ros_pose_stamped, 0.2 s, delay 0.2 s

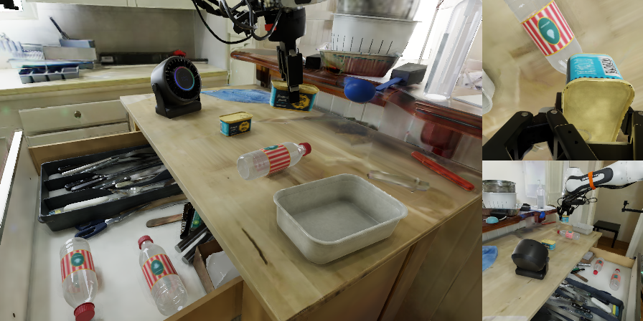R 696 -310 164, 18 -13 -98, 70 71 3, 54. Camera 192 -631 312, 65 59 -47, 69 -72 4
pose: {position: {x: 0.6965, y: -0.3095, z: 0.1639}, orientation: {x: 0.379, y: 0.919, z: -0.027, w: 0.107}}
gripper: {position: 0.0540}

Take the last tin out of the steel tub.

pose: {position: {x: 0.7132, y: -0.2572, z: 0.1464}, orientation: {x: 0.272, y: 0.955, z: -0.021, w: 0.120}}
gripper: {position: 0.0140}
